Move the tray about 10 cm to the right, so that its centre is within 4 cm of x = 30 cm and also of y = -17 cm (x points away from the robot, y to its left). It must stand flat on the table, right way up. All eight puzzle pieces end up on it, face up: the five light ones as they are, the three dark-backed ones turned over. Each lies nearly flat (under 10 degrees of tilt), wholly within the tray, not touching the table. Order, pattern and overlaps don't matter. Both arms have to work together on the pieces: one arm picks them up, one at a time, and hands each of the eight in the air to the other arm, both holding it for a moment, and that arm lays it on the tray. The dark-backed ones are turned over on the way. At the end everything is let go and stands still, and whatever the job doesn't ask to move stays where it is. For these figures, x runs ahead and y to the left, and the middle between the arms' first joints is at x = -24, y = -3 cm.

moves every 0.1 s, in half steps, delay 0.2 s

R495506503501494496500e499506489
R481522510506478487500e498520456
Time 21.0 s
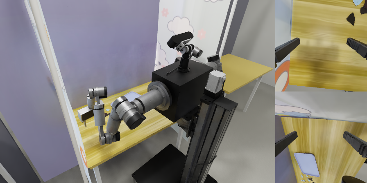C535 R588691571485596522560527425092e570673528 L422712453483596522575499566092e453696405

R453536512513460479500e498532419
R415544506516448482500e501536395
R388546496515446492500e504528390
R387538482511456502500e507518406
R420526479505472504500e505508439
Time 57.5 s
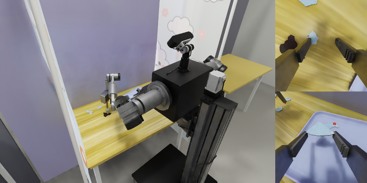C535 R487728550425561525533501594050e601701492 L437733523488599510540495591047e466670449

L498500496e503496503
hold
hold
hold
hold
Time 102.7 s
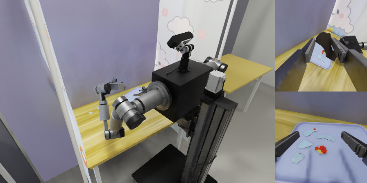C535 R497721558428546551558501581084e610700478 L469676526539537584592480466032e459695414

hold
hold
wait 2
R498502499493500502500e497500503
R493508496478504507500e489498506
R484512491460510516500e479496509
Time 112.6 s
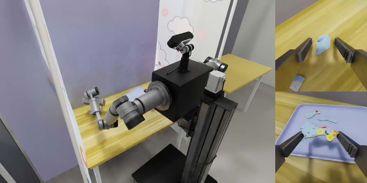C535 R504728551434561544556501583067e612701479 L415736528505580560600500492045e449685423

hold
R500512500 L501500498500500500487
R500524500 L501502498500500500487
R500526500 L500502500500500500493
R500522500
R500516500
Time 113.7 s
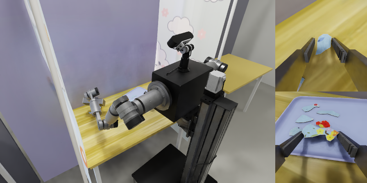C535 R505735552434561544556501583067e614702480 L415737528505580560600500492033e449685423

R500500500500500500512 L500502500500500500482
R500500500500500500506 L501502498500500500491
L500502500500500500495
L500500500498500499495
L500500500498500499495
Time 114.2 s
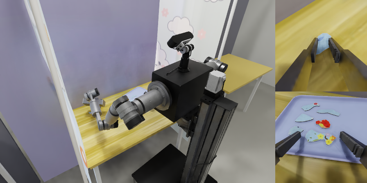C535 R504736552434561544556501583079e615702480 L415738528505579561600500492021e449685422

R500490500500500500490 L500490500500500500507
R500480500500500500490 L500476500
R500476500500500500495 L500472500
R500476500 L500472500
R500478500 L500474500
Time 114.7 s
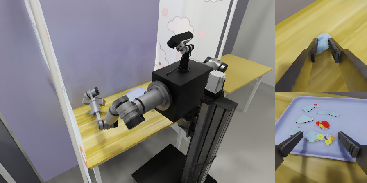C535 R505734551434561544556501583070e614702480 L416735528505580560600499492021e449685423

R498490499 L499486502
hold
hold
hold
hold
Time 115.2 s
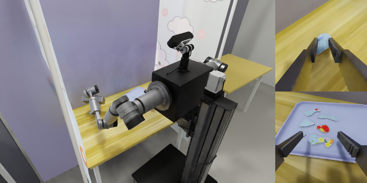C535 R505730551434561544556501583069e613701479 L415731528505580560600499492021e448684424

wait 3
L512486510501498496500e505498507
L542444534506494487500e513494525
L581392559514490475500e526486543
L609354567516488466500e534478558
L622334560514490462500e541468566
L621334546511492462500e542464565
L610348529509492465500e541464556
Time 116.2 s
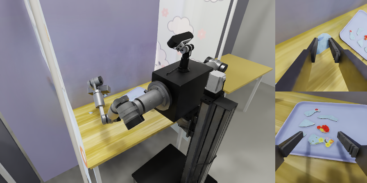C535 R505730551434561544556501583069e613701479 L437702541518571568597475501021e455679434

L590376514508494472500e536470544
L554424504504498483500e523482525
L520472501502500494500e509492511
L504494501
hold
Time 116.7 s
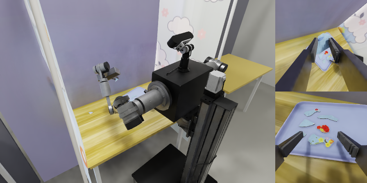C535 R505730551434561544556501583069e613701479 L456675545529562573589455503021e462673444

hold
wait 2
R482486503505496504500e496502507
R437452506516488512500e479502521
R384408506531480522500e460500537
R350368500542476531500e447498549
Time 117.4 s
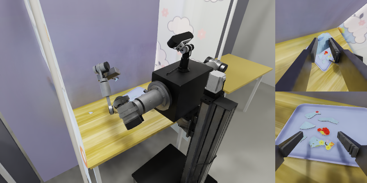C535 R501728552432558544554499584069e611701481 L456675545529562573589455503021e462673445

R345344491549474535500e441494557
R355336478552474534500e439488559
R383348471546480532500e444484552
R415380470536486526500e455484540
R452426480522492514500e472490523
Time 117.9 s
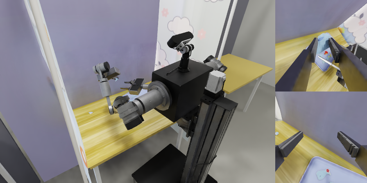C535 R461687548410512542537472589069e598700494 L456675545529562573589455503021e462673445

R482470493509496505500e489496509
R498494499
hold
hold
hold
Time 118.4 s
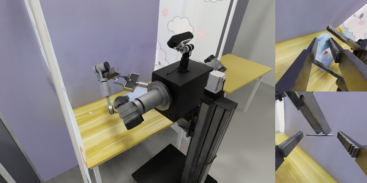C535 R455677545408502538535465587069e593698498 L456675545529562573589455503021e462673445

hold
R498498499
R496496499
R497498500500500500474
R498500499500500500474
R500500500500500500484
R500500500500500500492
R500498500500500500492
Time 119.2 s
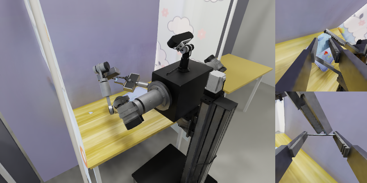C535 R455677545408502538535465587052e592698498 L456675545529562573589455503021e462673445

R500500500500500500492
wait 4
L500502500500500500518
L500500500500500500518
L500500500500500500510
hold
hold
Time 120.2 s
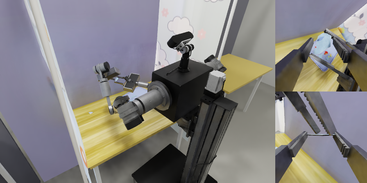C535 R455677545408502538535465587052e593698498 L456675545529562573589455503039e462673444

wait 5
R509518521493506499490e501500493
R536572578477520496490e507500482
R572638631460534492490e513502472
R609688646449542488490e517502467
R632708629448544487490e520502467
R629688592457540489490e518502473
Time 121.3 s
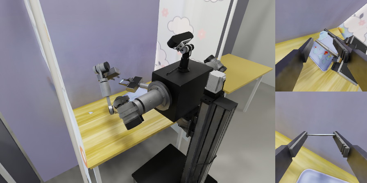C535 R466697565417516553550483585052e594698494 L456675545529562573589455503039e462673444

R590624548471526494490e513500482
R535546514490508497490e504500493
R507508501
hold
hold
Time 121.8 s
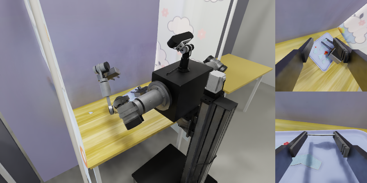C535 R488731582432537563568500573052e597698489 L456675545529562573589455503039e462673444

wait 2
L492510501496496499500e497496500
L473538501485486495500e493494502
L447574497472472492500e490492502
L425602489461460490500e486488504
L406620475454452492500e482484503
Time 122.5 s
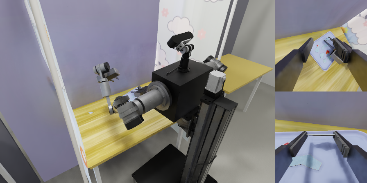C535 R488731582432537563568501573052e597698489 L451684545524569568586452518039e461672445

L393628456452444498500e482484503
L383630437451438502500e480484502
L386616421454440505500e480482502
L388598409457444510500e480482502
L398580407464448514500e483486501
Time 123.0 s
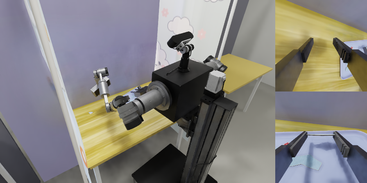C535 R488731582432537563568501573052e597698489 L422718531497593536558473577039e457669445

L413558414471456515500e487490500
L438540434478470513500e489490501
L464520462488484508500e494492500
L486506485495494503500e499496502
hold
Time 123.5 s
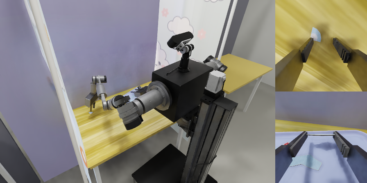C535 R488731582432537563568501573052e597698489 L403733512479597508530498595039e454666445

hold
hold
hold
L494506498e498504496
L485520495502500501500e495506493
L484524494e497508492
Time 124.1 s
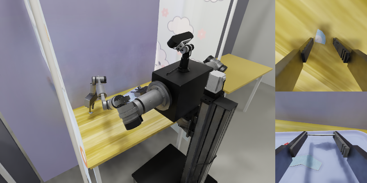C535 R488731582432537563568500573052e597698489 L402734511478597506528500596039e453665445

L493512496e498504496
hold
hold
hold
hold
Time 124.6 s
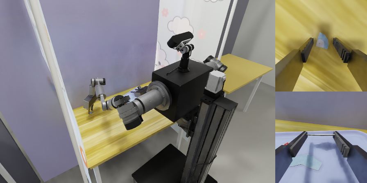C535 R488731582432537563568500573052e597698489 L400736510477597507528500596039e453666444

R500512500
R500520500
R500518500
R500514500 L500508497
R499512502 L500514497
R499508502 L500514497
R500506500 L500510500
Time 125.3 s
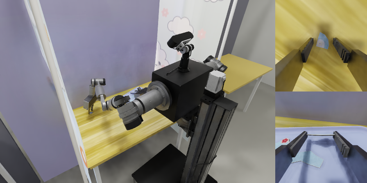C535 R487735581432537563568501573052e598699490 L400737510477597507528500596039e453666444

R502504501500502500514 L500506500500500500480
R500500500500502500512 L500502500500500500480
R500500500500500500506 L500500500500500500488
L502500501500500500495
hold
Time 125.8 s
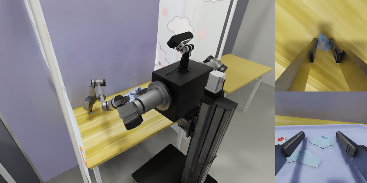C535 R488736582433537564569500572063e597698490 L399739510476597507528500596023e453667444

hold
R500490500500500500492 L500488500500500500508
R500480500500500500492 L500476500
R500478500 L500474500
R500476497 L500472500
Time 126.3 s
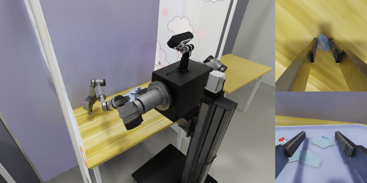C535 R488734582433537564569500572057e597698489 L399737510477597507528500596023e453666444

R498478499 L500474500
R500490500 L499486502
hold
hold
hold
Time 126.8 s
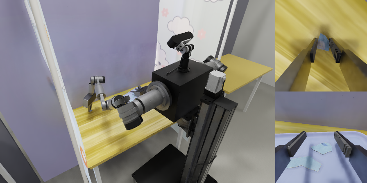C535 R488730582433537564569501572056e597698488 L399732510476597507528500596023e452665445

hold
L506492508500504500500e502500501
L525466529503518500500e502494504
L551434557506538500500e502488510
L579410573508554499500e503478515
L605390580507568501500e504472520
L631380575506580502500e506466524
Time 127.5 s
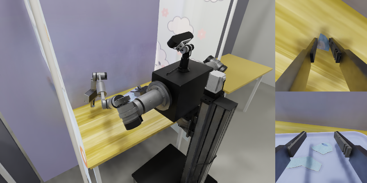C535 R488730582433537564569501572056e597698488 L407722518479597514547497588023e452663446

L648378561505590507500e507466522
L659384539504594511500e506466521
L657400516501594514500e507468519
L641420495500588516500e508470518
L616440481498574514500e507476514
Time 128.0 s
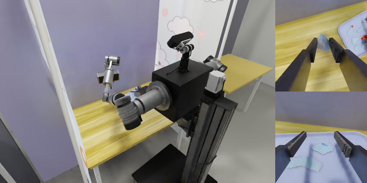C535 R488730582433537564569501572056e597698488 L449689534494595531599501516023e454654452

L586458479498556514500e506480511
L549478486498532509500e505488507
L518492494499510502500e503496503
hold
hold
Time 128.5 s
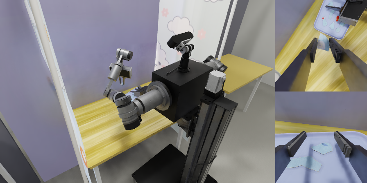C535 R488730582433537564569501572056e597698488 L469679530499595531596510473023e456649455

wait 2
R491488492500496503500e503502503
R472456471502488504500e505504504
R449416440505478507500e506504502
R430386403508466509500e506504502
R425368367509456511500e506506505
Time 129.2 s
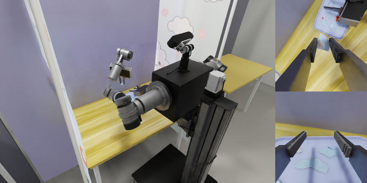C535 R483723577428535559564501577056e597698489 L469679530499595531596510472023e456649455

R433366342511452512500e508506507
R450378334511452512500e508506507
R470404353511458509500e506504505
R487444407509474505500e503502503
R496478465503490503500e502500501
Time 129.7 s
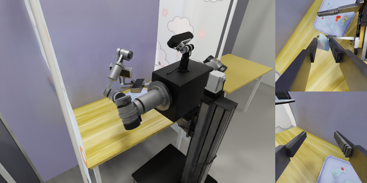C535 R467689538406522527527497596056e599700489 L469679530499595531596510472023e456649455

R500498494
hold
hold
hold
R502488501
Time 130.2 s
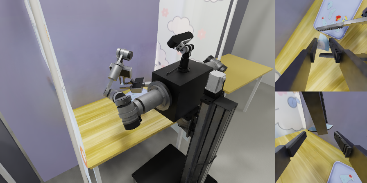C535 R466684530404520520519494598056e600700490 L469679530499595531596510472023e456649455

R504476501
R503484500
R501486498
R504484501
R503488500500500500473
R501498498500500500473
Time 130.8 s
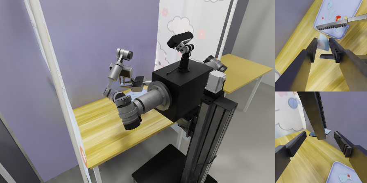C535 R467681530404520520519494598056e599699489 L469679530499595531596510472023e456649455

R500500500500500500483
R500500500500500500492
R500500500500500500492
R500500500500500500492
hold
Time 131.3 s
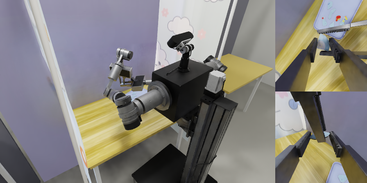C535 R467680530404520520519494598037e598699489 L469679530499595531596510473023e456649455

hold
hold
hold
L500500500500500500514
L500500500500500500514
L500500500500500500507
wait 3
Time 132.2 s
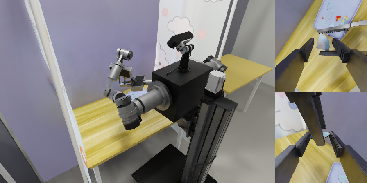C535 R467680530404520520519494598037e598699489 L469679530499595531596510473036e456649455

L500488500
L501476498
L503472497
L501480498
L500492500
Le510506503
Le510508503
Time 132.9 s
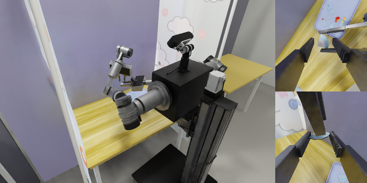C535 R467680530404520520519494598037e598699489 L469674530499595531596510473036e456646456

hold
hold
R504508520497506500490e498498493
R519534569491522498490e498494477
R543572622485542493490e500488457
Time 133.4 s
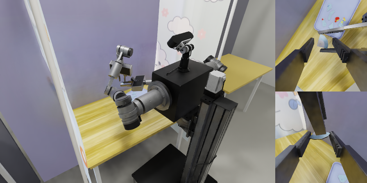C535 R467680531404520521520494598037e598699488 L469673530499595531596510473036e457646456

R572616649481554489490e500482445
R603648644482556484490e501476438
R624662617484552479490e501474440
R627658580484546479490e500474448
R607630544489534482490e501478459
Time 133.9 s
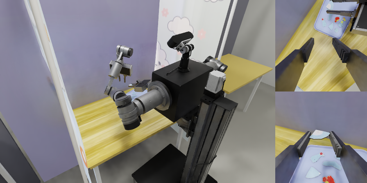C535 R489711567427536558563503578037e598695476 L469673530499595531596510473036e457646456

R567580518495518488490e501486474
R527534502497506495490e501496490
R504506498
hold
hold
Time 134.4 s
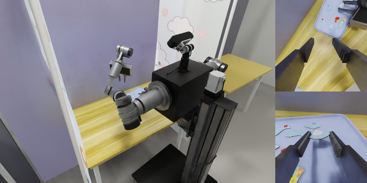C535 R505731574441547566575500566037e599691469 L469673530499595531596510473036e457646456

hold
R500510500
R500522500
R500518500
R502512501
R500512500
R500510500 Le515510505
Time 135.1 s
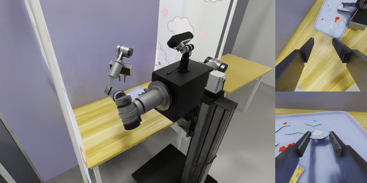C535 R505734573441546566575501566037e599692469 L469673530499595531596510473036e458647456

R500504500e509510508 Le517510504
R500502500500500500514e509508508
R502502501501500498512
R500500500500500500506
hold
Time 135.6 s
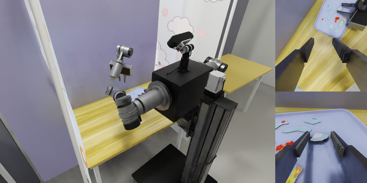C535 R505736573441546566575501566045e600693471 L469673530499595531596510472036e459647457

hold
hold
R500490500 L498490496
R500478500 L495478490
R502476501 L495474490
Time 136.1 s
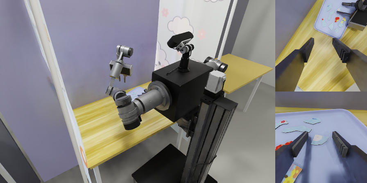C535 R505736574441547566575501566049e600693471 L469673529499595531596510473036e459647457

R500476500 L494474492
R498474499 L494474492
R498474499 L495474490e510492506
R500482500e508506507 L495480493e515498507
R500494500e511510509 L500492497
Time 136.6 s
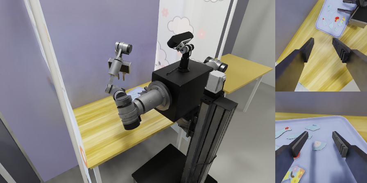C535 R505728574441546566575501566049e599692470 L467666527499595531596510473036e459644458

hold
hold
hold
R503492500e500500500
R510476501500500497500e498498499
R519456503498500496500e497498497
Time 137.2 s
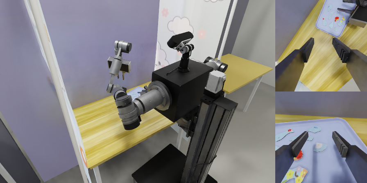C535 R505727573441546566575502566049e600692470 L467665526499595531596510473036e461644458

R527440499495500493500e494496498
R534432495495500493500e494496498
R540426490494500495500e495496496
R544432485494502495500e495496496
R543444481494502498500e497496495
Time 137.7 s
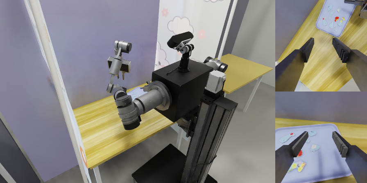C535 R514711573444552564575500566049e599692469 L467665526499595531596510473036e461644458

R534454482496500499500e498496496
R522474487e498498499
R508490494e497500500
hold
hold
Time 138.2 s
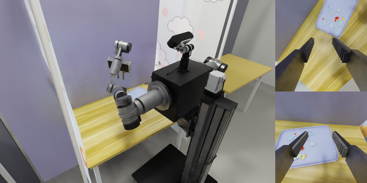C535 R521701570445555563576500565048e599691469 L467665526499595531596510473036e461644458

hold
hold
hold
hold
hold
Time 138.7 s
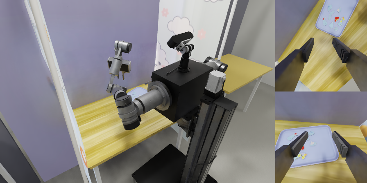C535 R521701569445555563576500565048e599691469 L467665526499595531596510473036e461644458

hold
hold
hold
hold
hold
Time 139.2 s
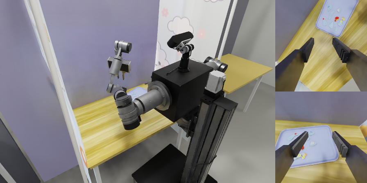C535 R521701569445555563576500565048e599691469 L467665526499595531596510473036e461644458

hold
hold
hold
hold
hold
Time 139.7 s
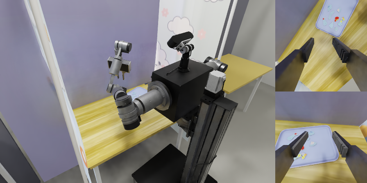C535 R521701569445555563576500565048e599691469 L467665526499595531596510473036e461644458

done
